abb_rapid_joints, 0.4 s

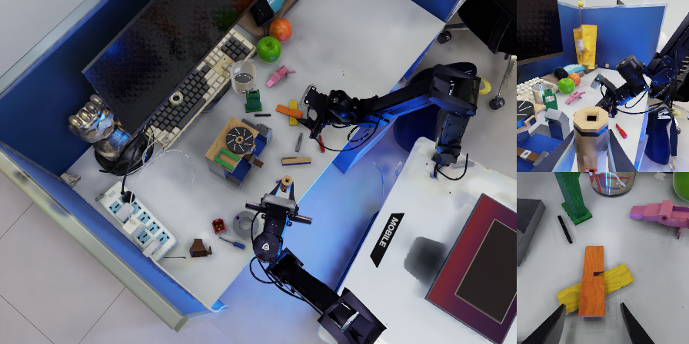R joints 15 103 41 24 6 8, 427 -210 31, 76 10 -64, 9 -100 -5, 46. L joints -15 98 43 54 61 1, 351 59 207, 25 -97 -1, -97 -25 3, 26. Camera 269 337 1332, 14 -23 -96, -86 -50 0
T_ROB_R: MoveAbsJ [15.1,102.8,41.5,23.6,6.2,7.8], vmax, fine, tool0;
T_ROB_R: g_MoveTo 46.4;
T_ROB_L: MoveAbsJ [-15.4,98.0,42.6,54.0,61.1,1.5], vmax, fine, tool0;
T_ROB_L: g_MoveTo 25.9;

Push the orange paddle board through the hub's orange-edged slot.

T_ROB_R: MoveAbsJ [14.8,105.6,43.0,24.9,5.4,7.1], vmax, fine, tool0;
T_ROB_R: g_MoveTo 47.2;
T_ROB_L: g_MoveTo 12.0;
